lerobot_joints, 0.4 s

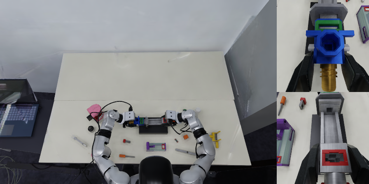R joints -57 -46 42 29 30 9 73, 329 -72 100, 1 81 -59, 100 -2 -1, 34. L joints -61 45 -45 35 -26 4 -77, 332 78 85, -2 -77 -63, -100 1 2, 36. Camera -9 57 1138, 45 0 -89, -2 -100 -1
{"right_j1.pos": -56.8, "right_j2.pos": -46.0, "right_j3.pos": 41.6, "right_j4.pos": 28.6, "right_j5.pos": 30.4, "right_j6.pos": 9.2, "right_j7.pos": 72.9, "right_grip.pos": 42, "left_j1.pos": -60.6, "left_j2.pos": 45.5, "left_j3.pos": -44.6, "left_j4.pos": 35.5, "left_j5.pos": -25.8, "left_j6.pos": 4.4, "left_j7.pos": -76.5, "left_grip.pos": 44}

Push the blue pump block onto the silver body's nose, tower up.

{"right_j1.pos": -56.8, "right_j2.pos": -46.0, "right_j3.pos": 41.6, "right_j4.pos": 28.6, "right_j5.pos": 30.4, "right_j6.pos": 9.2, "right_j7.pos": 72.9, "right_grip.pos": 0, "left_j1.pos": -61.7, "left_j2.pos": 46.6, "left_j3.pos": -48.9, "left_j4.pos": 33.3, "left_j5.pos": -29.6, "left_j6.pos": 4.8, "left_j7.pos": -73.2, "left_grip.pos": 0}
